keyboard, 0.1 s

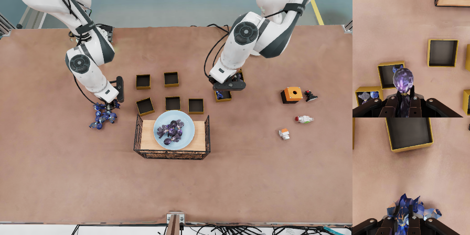R -345 847 390, 0 100 0, 16 0 -99, 18. L 195 749 444, -1 100 9, -100 -1 -1, 15. Camera 934, -2 94 35, 100 2 0

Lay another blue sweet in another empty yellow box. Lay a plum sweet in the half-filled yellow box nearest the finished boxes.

R> x17 L> d6 f13 w5 x15
